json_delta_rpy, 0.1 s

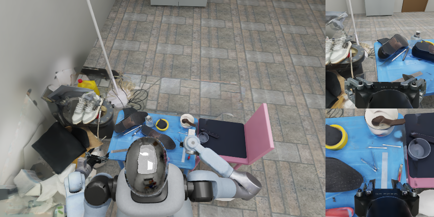R 340 -221 61, 29 -1 -96, -17 -98 -5, 44. L 292 334 139, 77 -21 -60, -26 -97 0, 103. Camera -138 -39 1348, 52 -2 -85, -2 -100 1

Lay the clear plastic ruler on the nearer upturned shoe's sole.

{"right": {"position": {"x": 1.6, "y": 1.0, "z": -3.7}, "rotation": {"roll": 0.1, "pitch": 0.1, "yaw": -0.4}, "grip": 0.40}}
